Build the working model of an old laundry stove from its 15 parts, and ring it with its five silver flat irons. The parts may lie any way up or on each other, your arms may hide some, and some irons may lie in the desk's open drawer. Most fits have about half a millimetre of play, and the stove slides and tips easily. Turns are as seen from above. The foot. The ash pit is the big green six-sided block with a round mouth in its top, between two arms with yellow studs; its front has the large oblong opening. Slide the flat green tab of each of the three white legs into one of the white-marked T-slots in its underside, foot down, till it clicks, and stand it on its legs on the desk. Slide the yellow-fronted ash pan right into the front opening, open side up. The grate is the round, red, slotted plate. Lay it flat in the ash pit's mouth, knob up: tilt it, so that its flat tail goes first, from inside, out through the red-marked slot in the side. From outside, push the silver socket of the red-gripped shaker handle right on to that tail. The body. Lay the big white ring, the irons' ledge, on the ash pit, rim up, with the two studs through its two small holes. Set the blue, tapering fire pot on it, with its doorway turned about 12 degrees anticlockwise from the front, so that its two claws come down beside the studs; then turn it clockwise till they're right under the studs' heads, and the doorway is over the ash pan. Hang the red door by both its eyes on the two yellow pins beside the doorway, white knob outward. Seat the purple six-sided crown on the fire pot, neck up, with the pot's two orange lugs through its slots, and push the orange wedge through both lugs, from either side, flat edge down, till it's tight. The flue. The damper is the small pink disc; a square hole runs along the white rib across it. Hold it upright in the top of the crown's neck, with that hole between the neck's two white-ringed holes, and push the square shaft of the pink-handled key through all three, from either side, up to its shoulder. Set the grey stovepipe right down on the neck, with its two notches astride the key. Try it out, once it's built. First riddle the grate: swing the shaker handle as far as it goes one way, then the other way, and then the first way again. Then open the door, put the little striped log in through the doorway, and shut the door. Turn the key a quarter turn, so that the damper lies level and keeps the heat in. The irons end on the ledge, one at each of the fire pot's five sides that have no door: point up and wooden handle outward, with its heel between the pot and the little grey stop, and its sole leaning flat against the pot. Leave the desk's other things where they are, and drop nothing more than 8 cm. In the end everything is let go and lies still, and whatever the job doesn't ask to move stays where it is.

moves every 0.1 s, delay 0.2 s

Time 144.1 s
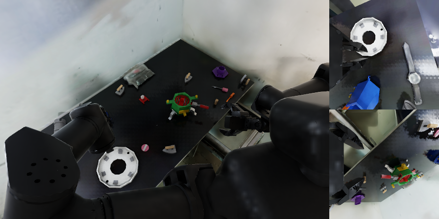C556 R564689364455572553506443582095e661623356 L441685324501600500452501588022e455574257

hold
L501506501
L501510501
L501511499
L500506499
L499505500
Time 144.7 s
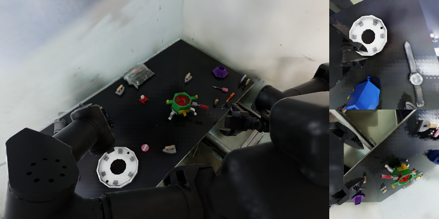C556 R564689364455572553506443582095e661623356 L442687325501600500452500588022e455575258

L499506501
L500507500
L499507500
L499507500
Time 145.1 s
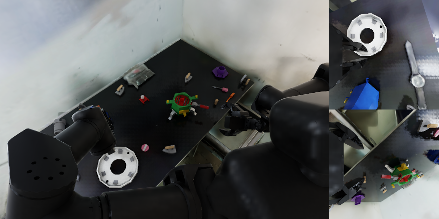C556 R564689364455572553506443582095e661623356 L442690324501600500452500588022e454577258

L499504500
L500501500501500501477
L499500500501500501477
L500500499500500500485
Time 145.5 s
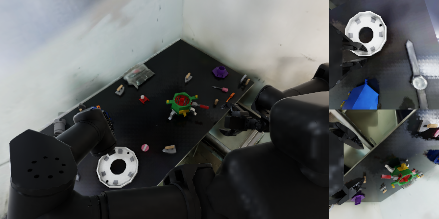C556 R564689364455572553506443582095e661623356 L442692325501600501452500588019e453578259

hold
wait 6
L502485502
L505469504500502500496
L514457516501506500496
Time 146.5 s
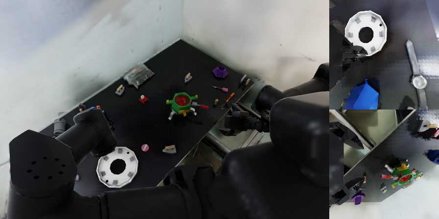C556 R564689364455572553506443582095e661623356 L442691324501600501452500588004e454577259

L522454523501509500496
L528454528502511501496
L529455528502511501496e515477509
L531458529501511500496e515478514
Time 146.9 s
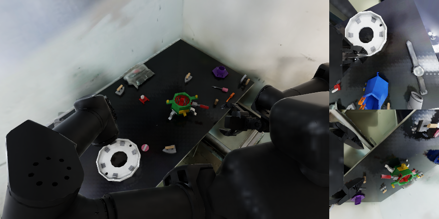C556 R564689364455572553506443582095e661623356 L448675330501600500459500591004e458570258

L531461529500511500496
L531476528500510500496
L529489527501509501496
L529495524500508500496
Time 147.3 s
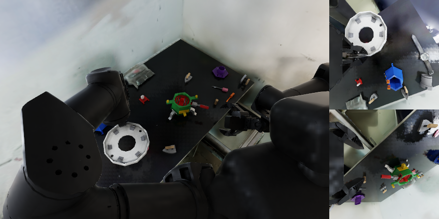C556 R564689364455572553506443582095e661623356 L460659341501600501473500596004e463563263

L518496515500504500496
L518498516500504500496
L524500521500506500496
L529500525500508500496
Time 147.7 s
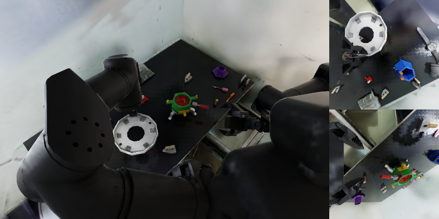C556 R564689364455572553506443582095e661623356 L470657349501600501482500598004e465560271

L520500516500505500496
L519500517501505500496
L524499522501506500496
L530499525500507500496e517495529
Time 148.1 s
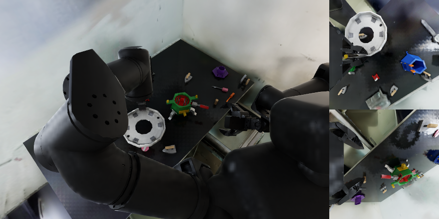C556 R564689364455572553506443582095e661623356 L478657356501600500490500599004e469559280

L521500517500505500496e513496520
L520500517500505500496
L525500521500506500496
L531500525500507500496
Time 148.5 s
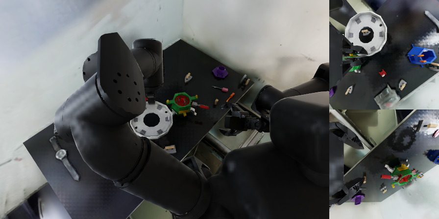C556 R564689364455572553506443582095e661623356 L487657364501600500497500600004e474558289

L520500516500505499496
L520500516500505499496
L525500521500506500496
L532500524500508500496
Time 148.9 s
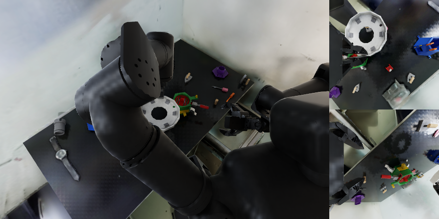C556 R564689364455572553506443582095e661623356 L496657372501600500505500600004e479558297

L521500515500505499496
L520500515500504499496
L525499521500506500496
L532499524500508500496
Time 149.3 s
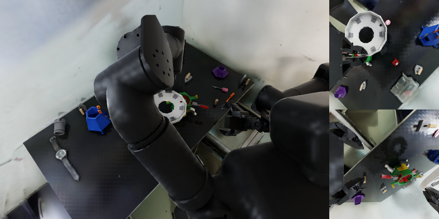C556 R564689364455572553506443582095e661623356 L505657380501600500513500599004e484560305

L521500516500505500496
L520501516500504499496
L522501518500505499496
L524501518500506500496
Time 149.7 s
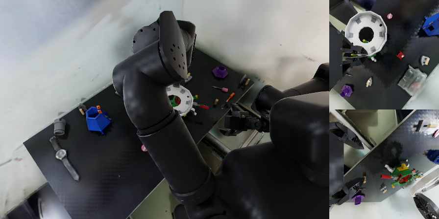C556 R564689364455572553506443582095e661623356 L514657387501600500521500598004e491562312

L520501515500504500496
L514500510e501511510
L510503506500502499496e496512508
L510507505500502499496
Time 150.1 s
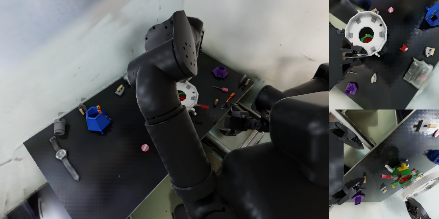C556 R564689364455572553506443582095e661623356 L522657394500600500527500596004e495565318

L509507505
L508505504500502499496
L506504504e496510505
L506504504e495510505
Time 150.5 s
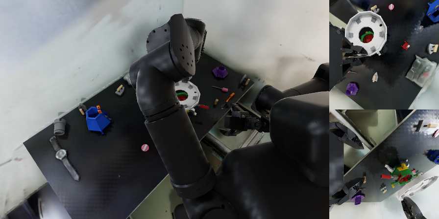C556 R564689364455572553506443582095e661623356 L524659396501600499528500596004e495569321

L507505503500501499496
L507504503
L505502502
L504500501
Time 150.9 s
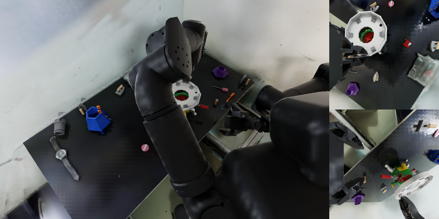C556 R564689364455572553506443582095e661623356 L526661397501600500530500595004e494572322

L503499501e496505501
L503499501e496504501
L502500499
hold
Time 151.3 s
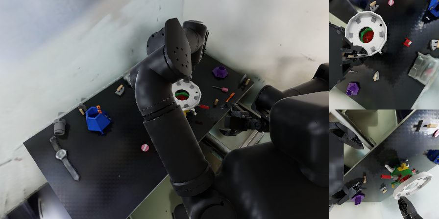C556 R564689364455572553506443582095e661623356 L526661398501600500531500595004e494573323

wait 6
L500503500
L501506500
L501508499
L500508499
L500507500
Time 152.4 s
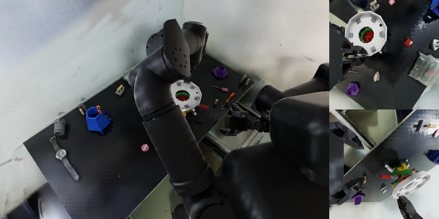C556 R564689364455572553506443582095e661623356 L527663397501600500530500595004e494574323

L500505500e495509503
L499504500e494510503
L502503499
hold
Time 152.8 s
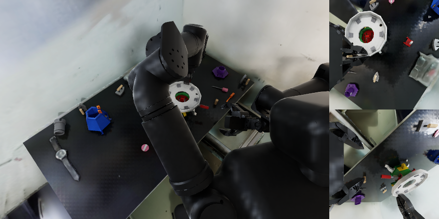C556 R564689364455572553506443582095e661623356 L527665398501600500530500595004e493575324

hold
hold
L500503500
L500505500
L500505500
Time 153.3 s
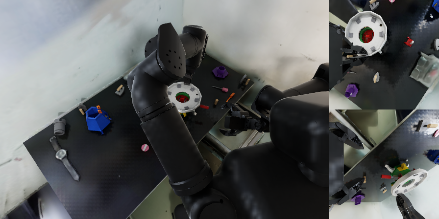C556 R564689364455572553506443582095e661623356 L527665397501600500530500595004e492576324

L499503500
L499503500
L499503500e496507502
L499505500e496509503
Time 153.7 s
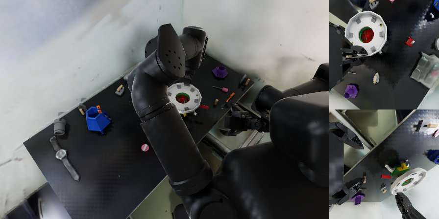C556 R564689364455572553506443582095e661623356 L527666397501600500531500595004e492577324

L501506500
L500506500
L500505501
L500503500
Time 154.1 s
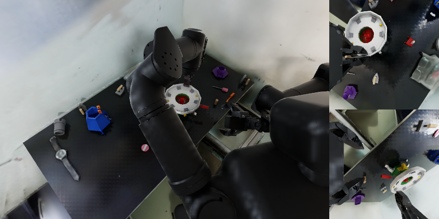C556 R564689364455572553506443582095e661623356 L527668397501600500530500595004e491579325

hold
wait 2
L500501500500500500514
L500500500500500500510
L500495500500500500508
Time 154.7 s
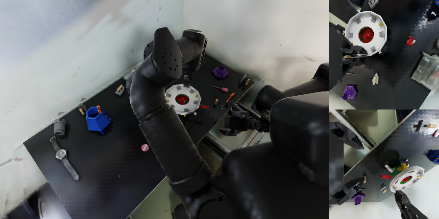C556 R564689364455572553506443582095e661623356 L527669397501600500531500595005e491579325

L500491500
L500480501
L500470501
L501478502
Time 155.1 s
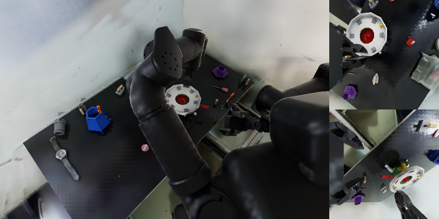C556 R564689364455572553506443582095e661623356 L527667397501600499530500595013e491578325

L501492502
hold
hold
L486500495499495500540
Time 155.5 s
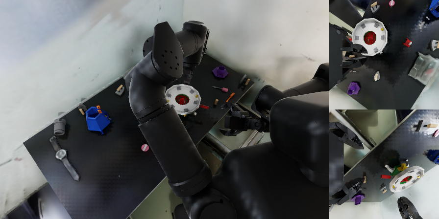C556 R564689364455572553506443582095e661623356 L527660397501600500530500595013e490576323

L471501490498490501540
L472500492499491502540
L474500492499492502538
L470500490499490502527
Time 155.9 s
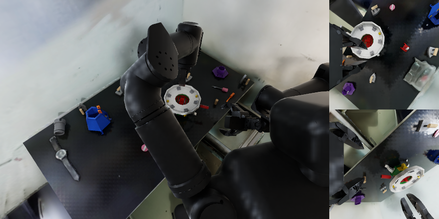C556 R564689364455572553506443582095e661623356 L520661395501600498522501597047e488575321

L463500489498488502516
L477500493499492501506
L476500493499492501500e496493492
L471500490499490502500e495492490
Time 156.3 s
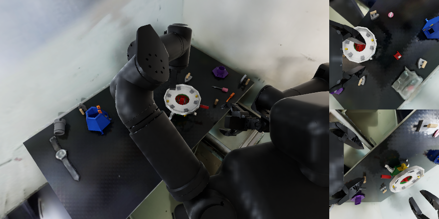C556 R564689364455572553506443582095e661623356 L508661391499600496509504600079e483574317

L463499489499488503500
L476499492499492502500
L476500493499492502500
L470500490499490502500
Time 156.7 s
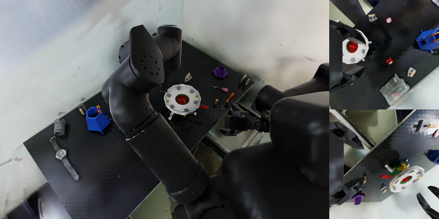C556 R564689364455572553506443582095e661623356 L497661388497600494495505600079e480572314

L464501488498488502500
L477500492499492501500
L476499493499492502500e499495494
L469499490499490503500e498494493
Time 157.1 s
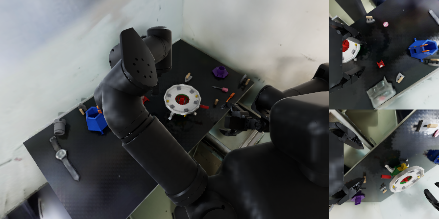C556 R564689364455572553506443582095e661623356 L486662384495600492481507598079e477572311

L462499489499488504500
L475499493500492502500
L476500493500492502500
L470500491499490502500
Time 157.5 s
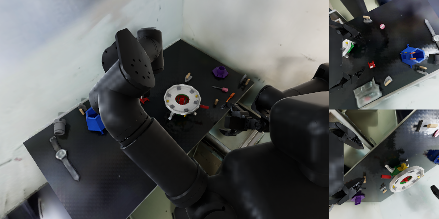C556 R564689364455572553506443582095e661623356 L474662380493599490468508595079e475571309

L464500489499488503500
L475499492500492502500
L476499492500492502500
L469499490499490503500e500498499
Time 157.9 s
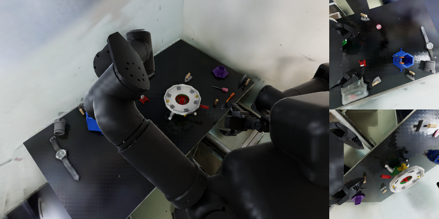C556 R564689364455572553506443582095e661623356 L463662376492599488456508589079e473572307

L463500488499488504500e500499499
L474499494500492503500
L476500493500492502500
L470500490499490503500
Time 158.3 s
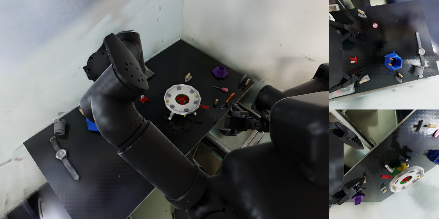C556 R564689364455572553506443582095e661623356 L452662373490598485444506583079e472572306

L463501487499488504500
L475501492500492503500
L476502491500492502500
L472501490499491503500
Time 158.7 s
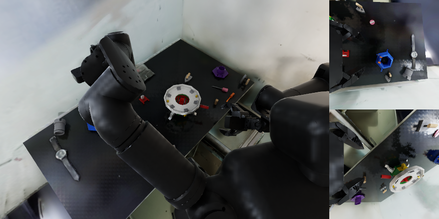C556 R564689364455572553506443582095e661623356 L440662369488598484433504575079e471574306

L470501489499490503500e501504505
L477502492500492503500e502503505
L485500496500496502500
L489503496499497501500
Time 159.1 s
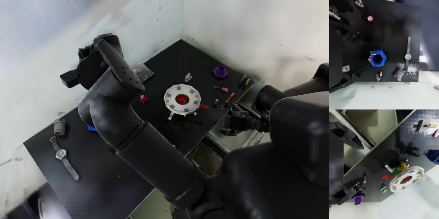C556 R564689364455572553506443582095e661623356 L430662366487597482425502566079e470576307

L489505496500497501500
L490506495500497501500
L491505496500497501500
L493504497
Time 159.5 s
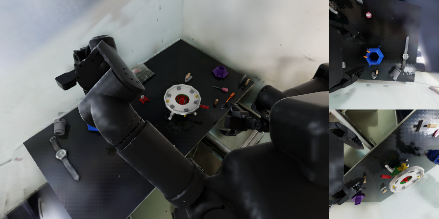C556 R564689364455572553506443582095e661623356 L426664364486597481422501562079e470577308

L493503497500498501500
L493503497
L493504497499498501500
L494503497
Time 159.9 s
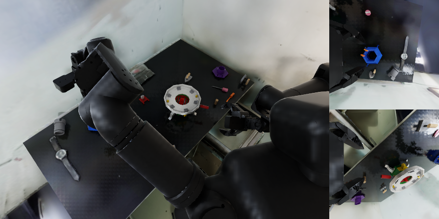C556 R564689364455572553506443582095e661623356 L423665363486597481420500560079e469579308

L497502498
hold
hold
hold
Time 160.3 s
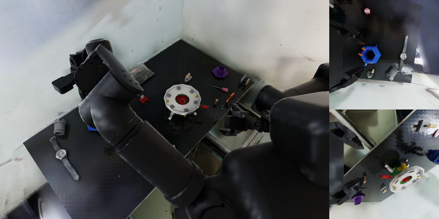C556 R564689364455572553506443582095e661623356 L422666363485597480419500559079e469580308

hold
L498506497
L496513495
L497516494
L499514496
L499511498
L500507499
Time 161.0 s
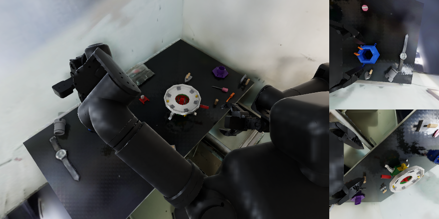C556 R564689364455572553506443582095e661623356 L420670361485597480419500559079e467581308

L501506500
L500506500
L500507499
L500507499
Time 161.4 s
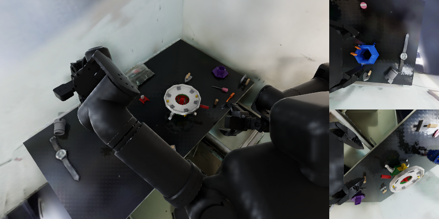C556 R564689364455572553506443582095e661623356 L420673360485597479419500559079e467583308

L501507500
L501506500
L502503501501500499460
L502501501501500499460
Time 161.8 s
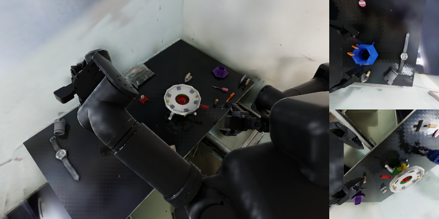C556 R564689364455572553506443582095e661623356 L419676360485597479419500559079e466584308

L501500501500500500460
L501500501500500500460
L501500501501500500460
L501500501501500500460
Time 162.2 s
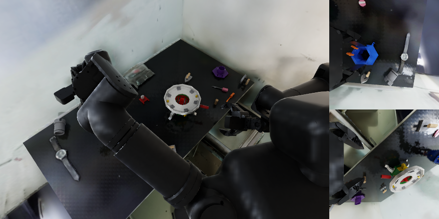C556 R564689364455572553506443582095e661623356 L419677359485597479419500559064e466584308

hold
hold
hold
hold
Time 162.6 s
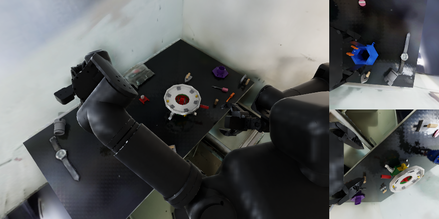C556 R564689364455572553506443582095e661623356 L419676359485597480419500559064e466583307

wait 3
L503485498500502500490
L506470496500503500490
L516460490501509499490
L528460484502514499490
L536461480502517498490
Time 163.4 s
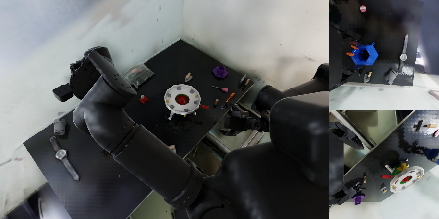C556 R564689364455572553506443582095e661623356 L422670358485597481422500562064e466578303

L537462479502518498490
L537463478501519498490
L537463477501519499490e513470455
L539466480502518500490e515473458
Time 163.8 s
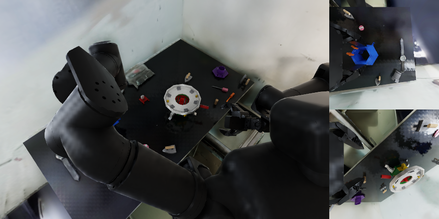C556 R564689364455572553506443582095e661623356 L437655350485598487439501580064e466564285

L540468482502518500490
L537480492501516500490
L534490500501514500490
L534495504500513500490
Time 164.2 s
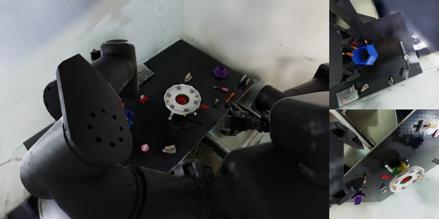C556 R564689364455572553506443582095e661623356 L454643343484598493462501593064e471555270

L534496506501512501490e511491501
L534497508501513501490
L534498507500513501490
L521499505500508501490
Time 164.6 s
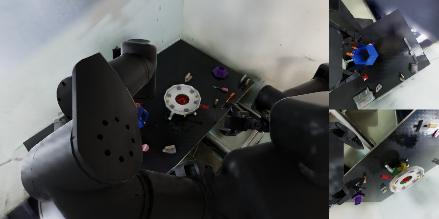C556 R564689364455572553506443582095e661623356 L469641344483598497480500598064e474552268

L522499504500508501490
L528499506501510501490
L535499507501512501490
L521499505500508501490
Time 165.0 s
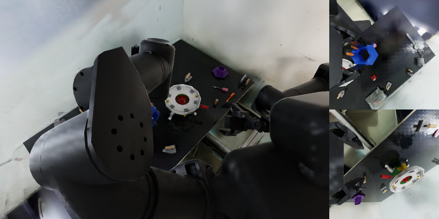C556 R564689364455572553506443582095e661623356 L480641346482598499494499600064e477550270

L522499505500508501490
L528500506500510501490
L535500507500513501490
L521500505500508501490
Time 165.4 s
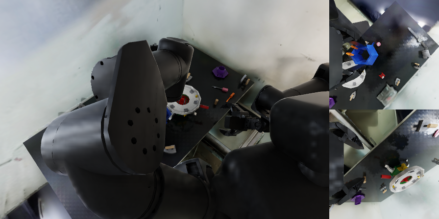C556 R564689364455572553506443582095e661623356 L491641349482598502508499600065e480548273

L521499509500508501490e513494510
L527499514501511502490e517494514
L530498516501513502490
L523499523500513502490
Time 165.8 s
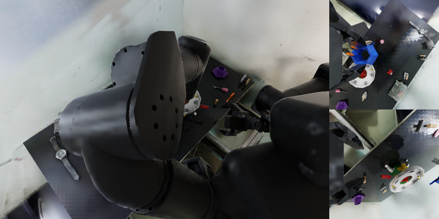C556 R564689364455572553506443582095e661623356 L503641352481598505522499598065e485546278

L517499531500512502490
L515500533500512502490
L508500520500507501490
L507501520500506501490
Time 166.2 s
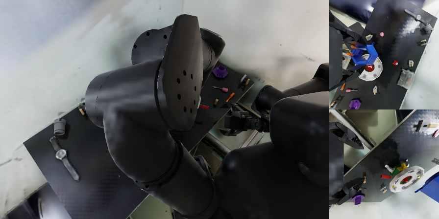C556 R564689364455572553506443582095e661623356 L512641362480598509540499592065e490546286

L508500525500508502490
L509501525501508502490
L507501521501507501490
L504500514500505501490
